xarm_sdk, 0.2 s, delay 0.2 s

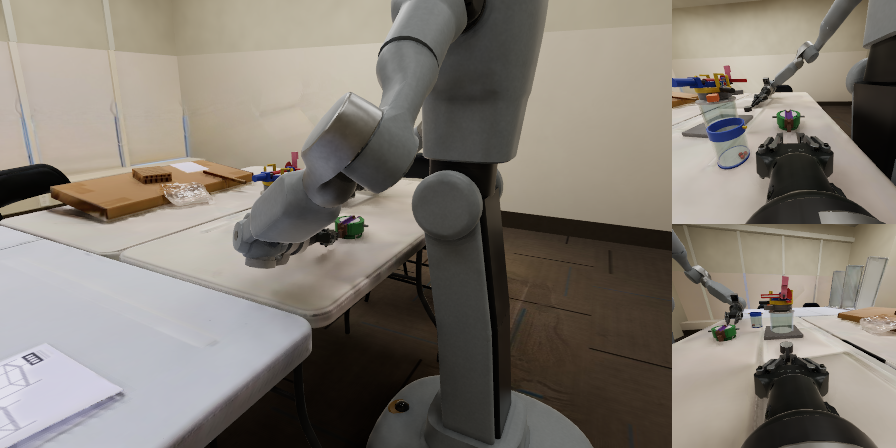R 494 -210 19, 17 95 -26, 98 -18 0, 10. L 284 96 34, 7 -96 -26, -100 -7 0, 31. Camera -246 975 371, 49 -82 -29, -86 -51 0
right.set_servo_cartesian([494.4, -210.4, 18.6, 178.9, -75.1, 80.9])
right.set_gripper_position(83)
left.set_servo_cartesian([284.0, 95.6, 33.8, -179.1, -75.0, -87.0])
left.set_gripper_position(261)

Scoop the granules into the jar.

right.set_servo_cartesian([495.7, -209.5, 17.5, 178.6, -75.1, 81.2])
right.set_gripper_position(0)
left.set_servo_cartesian([284.1, 95.7, 33.8, -179.2, -75.0, -86.9])
left.set_gripper_position(267)
